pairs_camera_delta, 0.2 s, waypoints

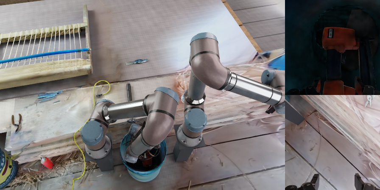R 730 72 1241, 0 55 83, 59 -68 45, 68. L -21 407 1519, -34 55 76, 10 83 -55, 68. Camera 1363, 0 -55 -83

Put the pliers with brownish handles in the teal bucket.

R: position x=+0 y=+0 z=+0 grip=+1 | L: position x=+0 y=-13 z=-19 grip=+1
